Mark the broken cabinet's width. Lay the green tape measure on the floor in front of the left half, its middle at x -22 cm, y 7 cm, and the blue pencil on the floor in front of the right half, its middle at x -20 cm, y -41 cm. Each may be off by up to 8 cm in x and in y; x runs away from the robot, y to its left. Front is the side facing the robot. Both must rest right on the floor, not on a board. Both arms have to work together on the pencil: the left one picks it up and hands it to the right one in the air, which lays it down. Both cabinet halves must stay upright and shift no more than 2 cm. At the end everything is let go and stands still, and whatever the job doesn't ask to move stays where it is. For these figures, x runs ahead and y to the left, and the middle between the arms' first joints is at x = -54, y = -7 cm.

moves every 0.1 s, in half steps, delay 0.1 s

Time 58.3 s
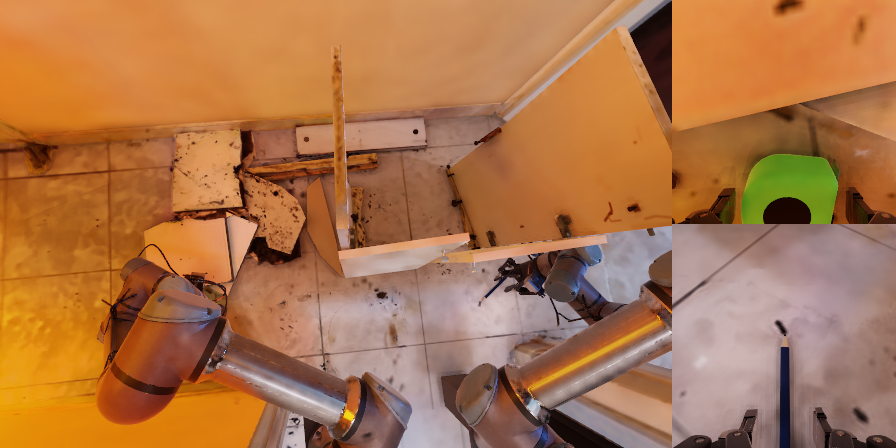C581 R654808243467590471434500575045 L408809222497596472599500489087

hold
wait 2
L500500500500502500460
L500500500500502500460
L498500499500502500460
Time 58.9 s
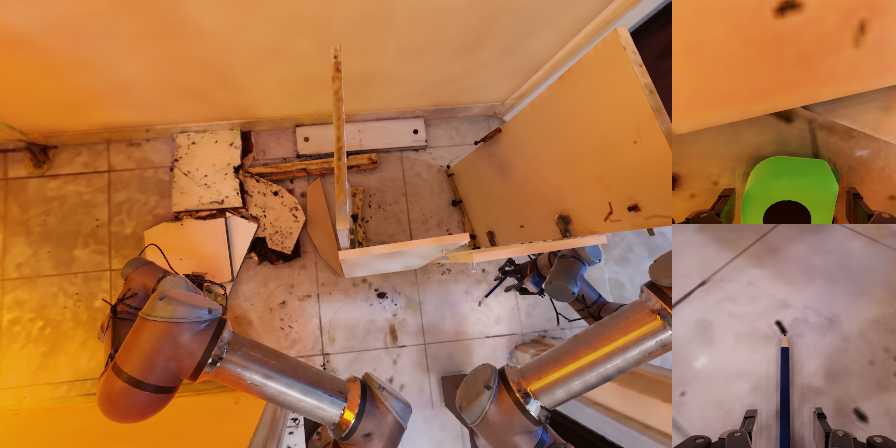C581 R654808243467590471434500575045 L408809222497596473599500489087

hold
L501498498500500500460
L501498498500500500460
L501498498500500500460
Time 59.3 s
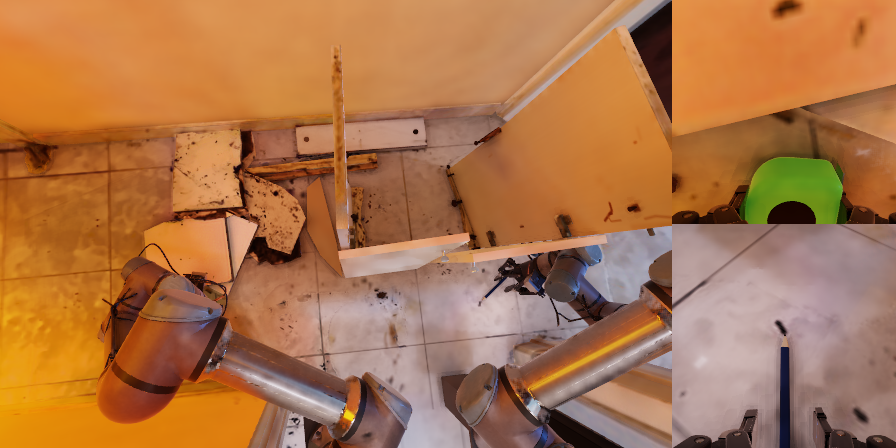C581 R654808243467590471434500575045 L408810222497596473599500488068

L501500498500500500460
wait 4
R500496500 L500496500
R500494500 L500494500
R503482502 L500488500
R506472506 L500480500
R509462508 L497472501
R511456509 L497466501
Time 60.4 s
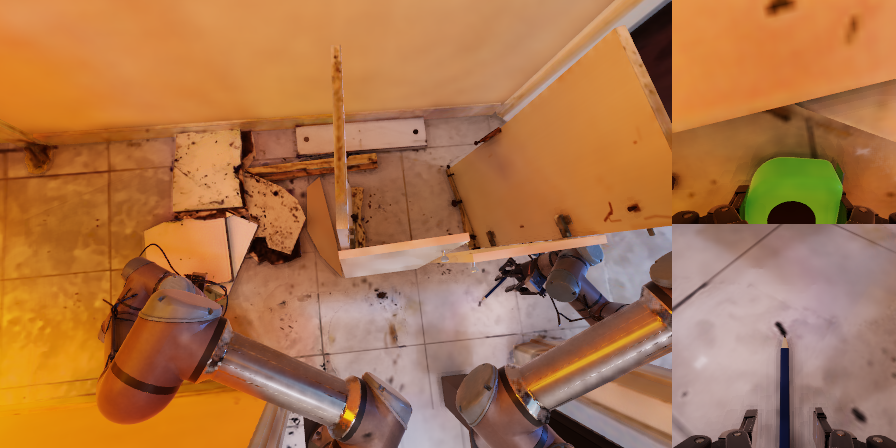C581 R655807243467590471434500575045 L408809222497596472599500488068

R512454510 L497464501
R514452511 L497464501
R514452511 L497464501
R512460510 L497470501
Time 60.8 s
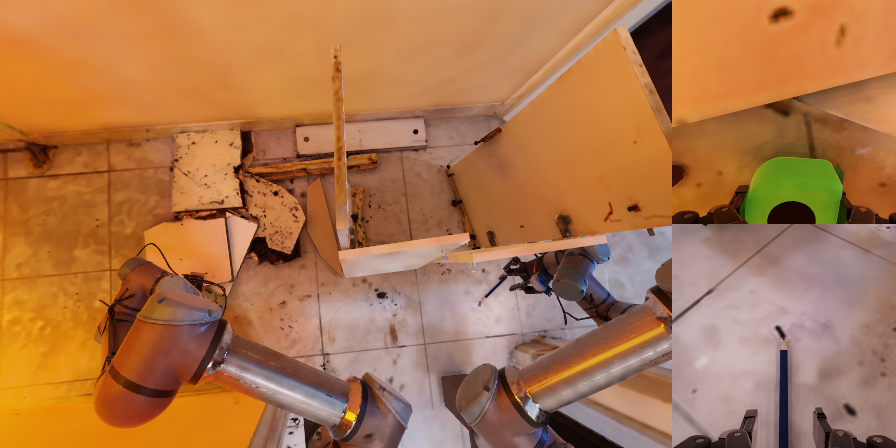C581 R656802245467590471434500575045 L408805222497596472599500488068

R507470507 L497478501
R506482506 L497486501
R503488502 L499490502
R503494502 L499494502
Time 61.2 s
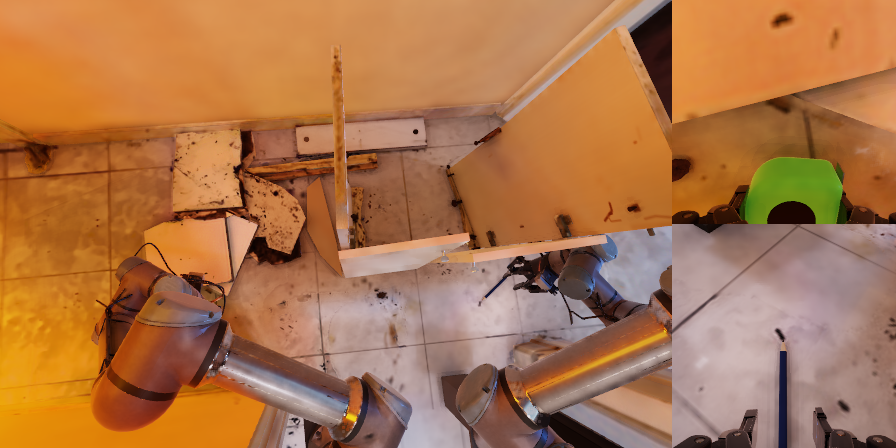C581 R657798245467590471434500575045 L408803222497596472599500488068

R502496501 L499494502
hold
hold
hold
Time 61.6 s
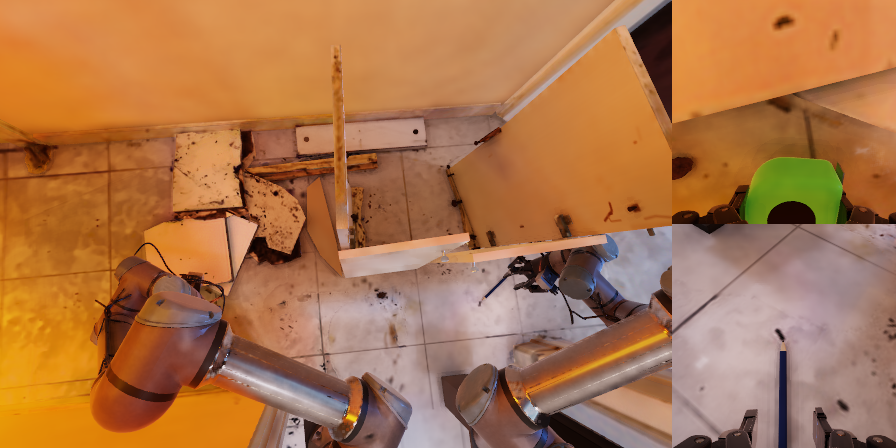C581 R657798245467590471434500575045 L408802222497596472599500488068

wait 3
L511500498500496500490
L524498496500490500490
L535496497500486500490
L543492497500484500490
L545492496500482500490
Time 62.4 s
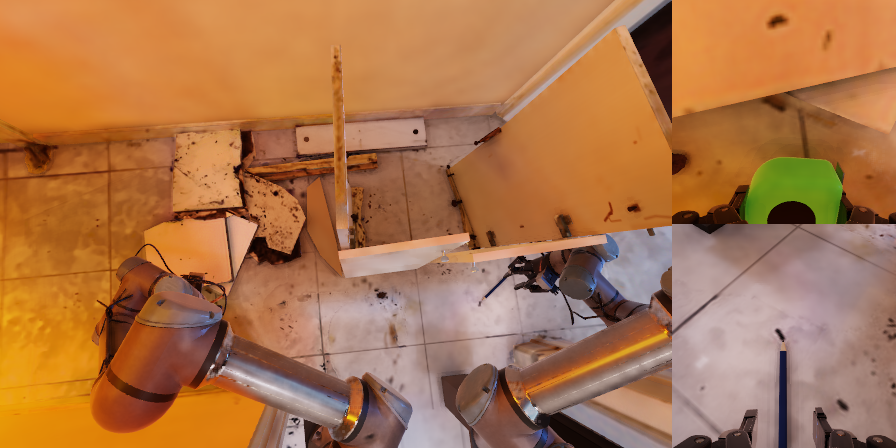C581 R657797246467590471434500575045 L410802221498596472600500491068

L547490497500482500490
L537492498500484500490
L537492498500484500490
L540494497500484500490
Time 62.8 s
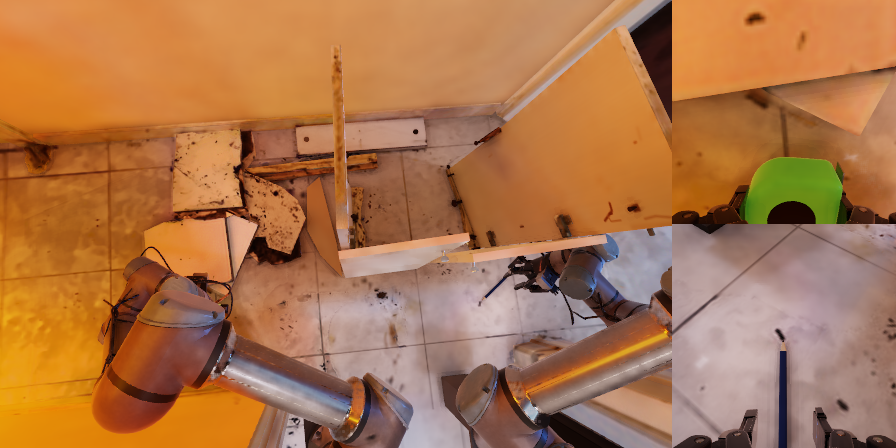C581 R657797246467590471434500575045 L416800221500596472600500499068

L543494497500484500490
L547494497500482500490
L547492497502482501490
L549492498502482501490
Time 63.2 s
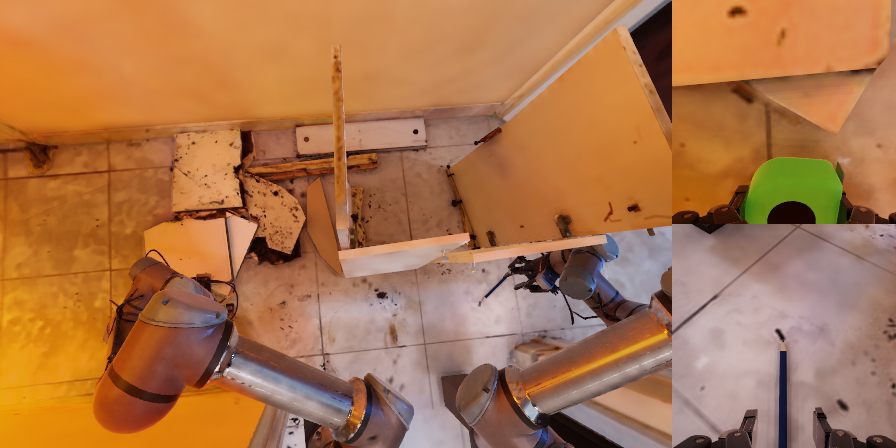C581 R657797246467590471434500575045 L421800221502596472600500505068

L539494499502486501490
L539494499500484500490
L539494499500484500490
L543494499500482500490
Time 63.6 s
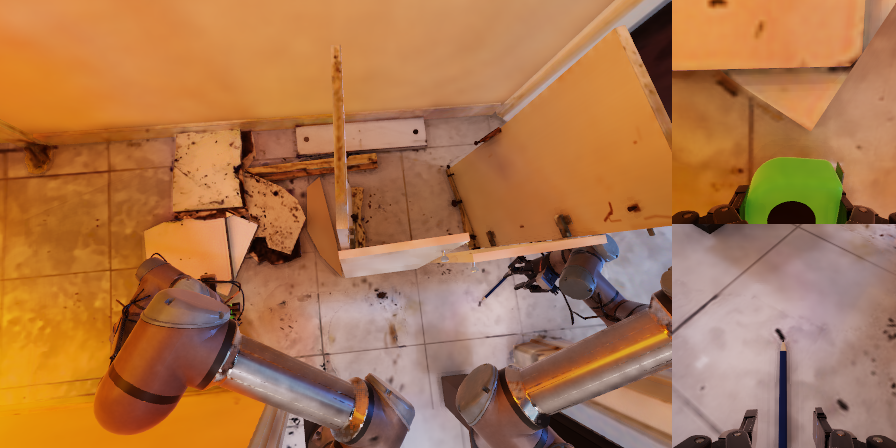C581 R657797246467590471434500575045 L426799220504596473599500512068

L546494499500482500490
L549494498500482500490
L549494498500482500490
L539496499500486500490
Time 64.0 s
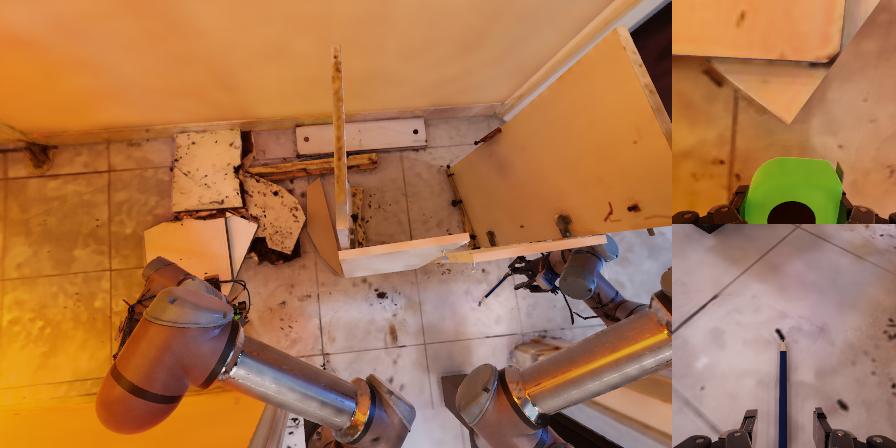C581 R657797246467590471434500575045 L431798220506596473598500520068

L540496500500484500490
L540496500500484500490
L543496499500484500490
L548496500500482500490
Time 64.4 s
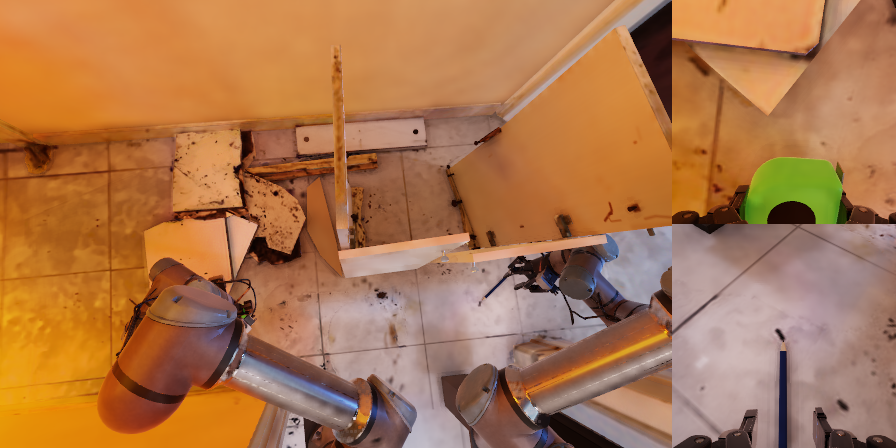C581 R657797246467590471434500575045 L436798220508596474596500526068

L548496500500482500490
L549496501500482500490
L539496502500484500490
L540498500500484500490
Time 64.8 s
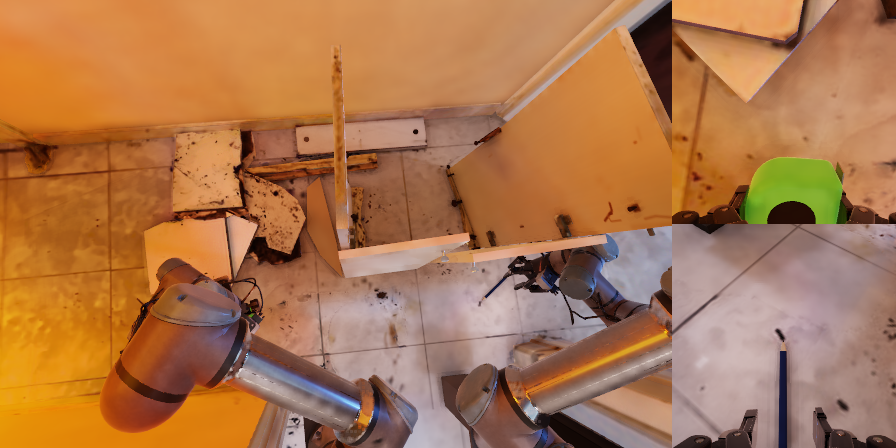C581 R657797246467590471434500575045 L442797220510596474594499534068

L540498500500484500490
L543498499500484500490
L547496502500482500490
L548496500500482500490
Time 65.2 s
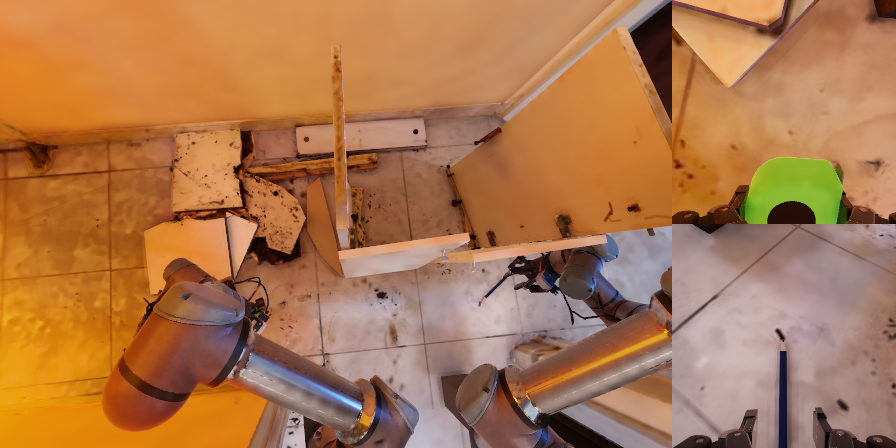C581 R657797246467590471434500575045 L447797220512596475592499540068

L549496501502482501490
L539498502501486503490
L539498502499484502490
L540498500500484500490
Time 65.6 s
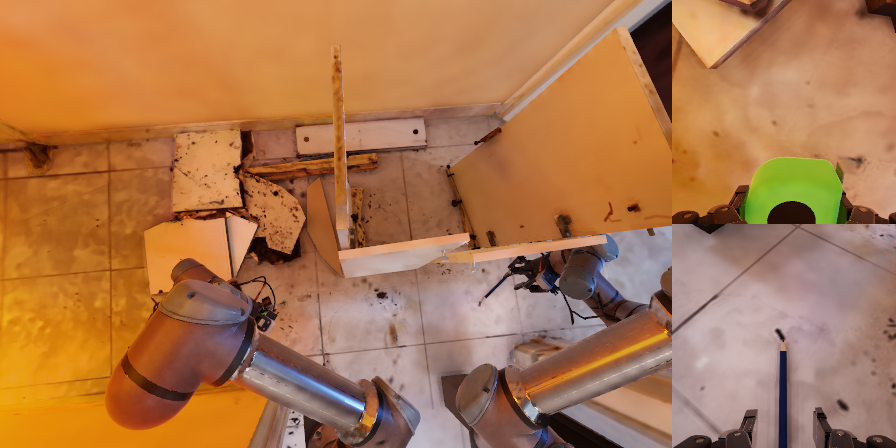C581 R657797246467590471434500575045 L453796220513596476589500546068

L543498499500482500490
L547498502500482500490
L549498501500482500490
L549496501500482500490
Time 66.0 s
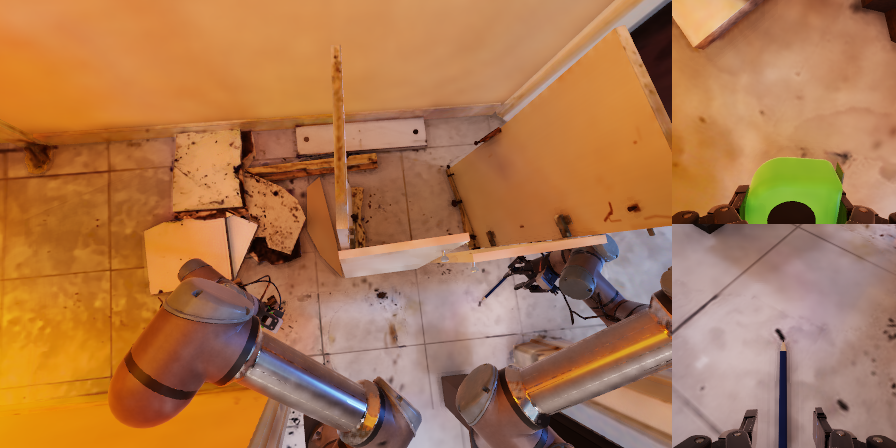C581 R657797246467590471434500575045 L458796220515596477585500553068

L539498502500486500490
L539498502500484500490
L539498502500484500490
L542498501500482500490
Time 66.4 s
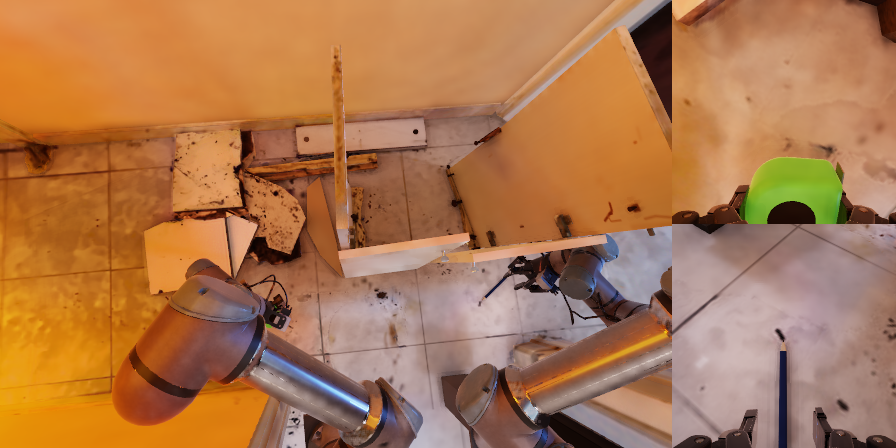C581 R657797246467590471434500575045 L463796220516596478581500558068

L547498502500482500490
L549498501500482500490
L549498501500482500490
L539500502500486500490
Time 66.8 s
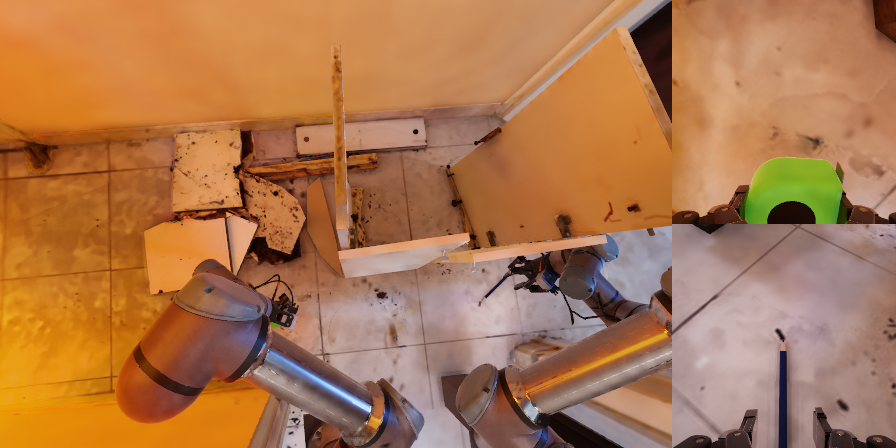C581 R657797246467590471434500575045 L468796220518596479577500564068

L539500502500484500490
L539500502500484500490
L542500501502482501490
L547500502502482501490
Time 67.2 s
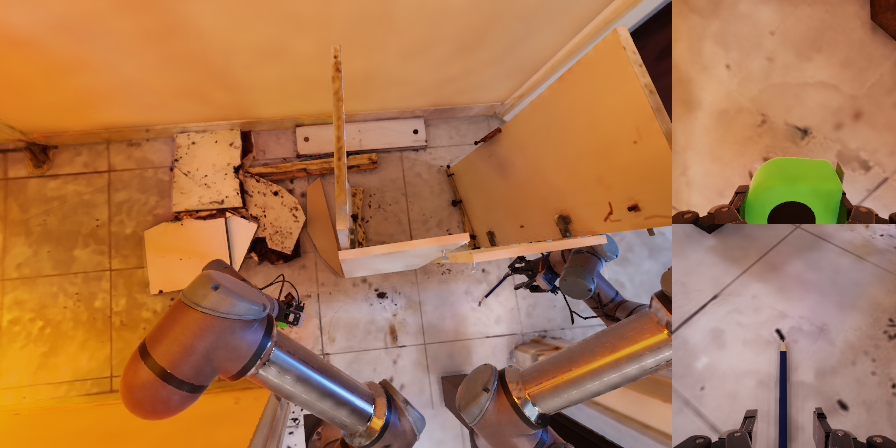C581 R657797246467590471434500575045 L473796220519596480572500569068

L549500501500482500490
L549500501500482500490
L538500501500486500490
L538500501500486500490
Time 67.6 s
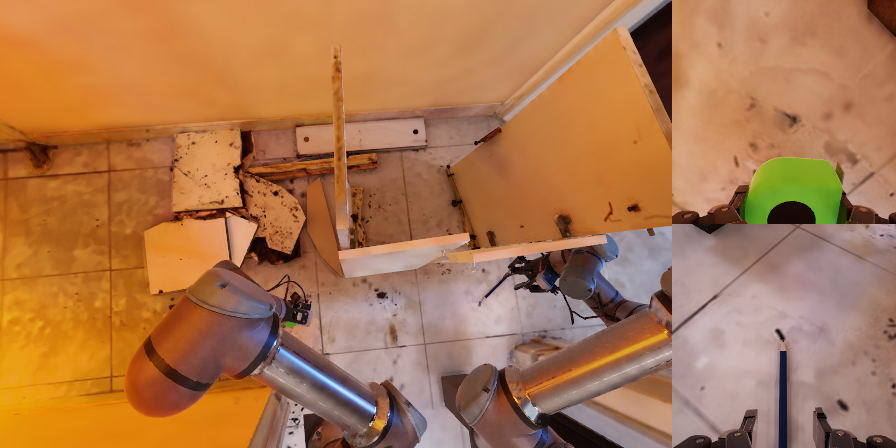C581 R657797246467590471434500575045 L479795220521596482567500575068

L539500502500484500490
L544500502500482500490
L547502502500482500490
L548502503500480500490
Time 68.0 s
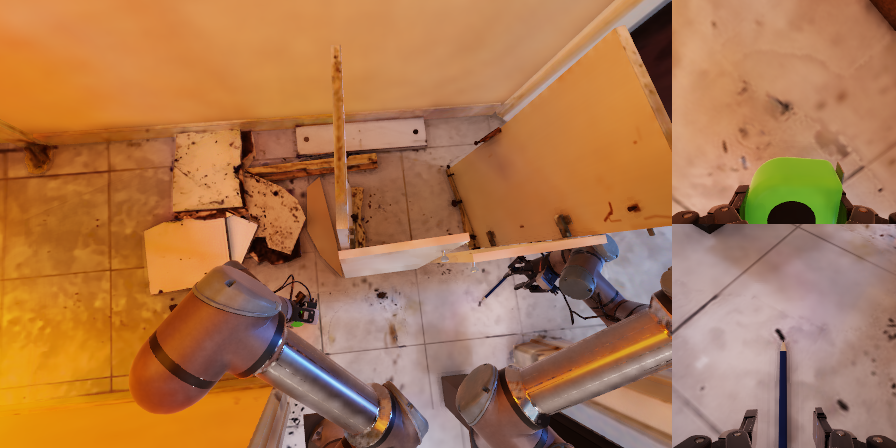C581 R657797245467590471434500575045 L484795220522596483561500579068

L549502501500480500490
L549502501500480500490
L549504501500480500490
L549504501500480500490
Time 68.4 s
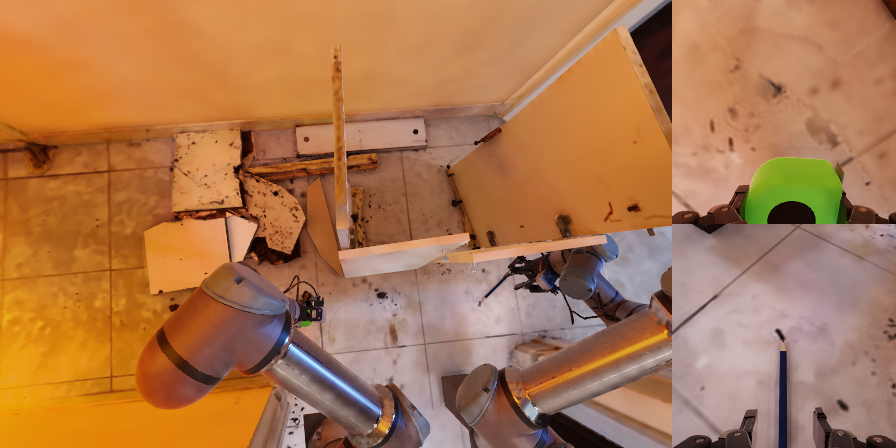C581 R657797245467590471434500575045 L489796221523596485555500584068

L549506501500480500490
L551506502500480500490
L548506503500482500490
L548508503500482500490
